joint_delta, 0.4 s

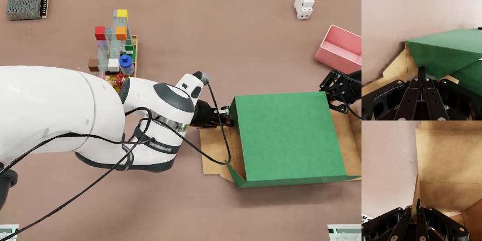R joints 46 12 -45 -148 74 129 23, 409 -401 77, 4 64 -77, -100 -4 -8, 4. L joints -66 45 5 -97 -120 156 48, 350 -159 47, 5 -78 -63, -1 -63 78, 0. Camera 20 -6 834, 40 -1 -92, -1 -100 1

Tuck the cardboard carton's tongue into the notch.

R500502500500500498500496 L506433506406471478546500
